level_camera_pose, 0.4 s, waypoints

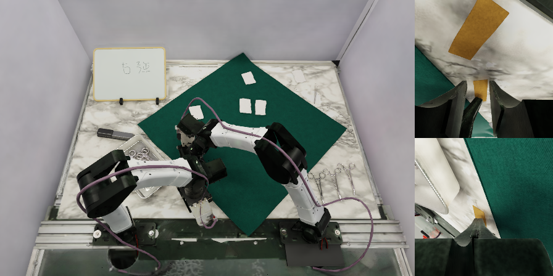R -72 928 366, -50 83 -24, 77 56 32, 0. L -53 934 318, -2 100 0, -88 -1 -47, 33. Camera 946, 1 87 49, 100 -1 0
R482732342450583476577556532000 L487733330498600500412499453033

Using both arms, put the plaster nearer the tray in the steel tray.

R482735342450583476577556532000 L486734329498600499412498453028
